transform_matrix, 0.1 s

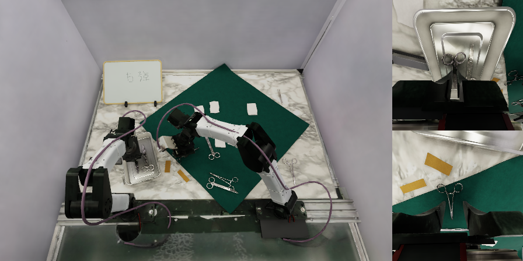R 261 95 30, -14 41 -90, 91 41 5, 50. L 230 306 30, 30 9 -95, 26 -96 -1, 12. Camera -154 41 950, 49 -1 -87, -2 -100 0
right matrix: -0.387 0.912 -0.138 0.261 0.815 0.408 0.412 0.095 0.432 0.047 -0.900 0.030; gripper: 0.050
left matrix: 0.917 0.263 0.299 0.230 0.247 -0.965 0.090 0.306 0.313 -0.009 -0.950 0.030; gripper: 0.012

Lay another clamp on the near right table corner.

right matrix: -0.365 0.913 -0.184 0.249 0.836 0.408 0.366 0.084 0.410 -0.020 -0.912 0.011; gripper: 0.051
left matrix: 0.908 0.275 0.316 0.232 0.258 -0.961 0.095 0.308 0.330 -0.005 -0.944 0.035; gripper: 0.000
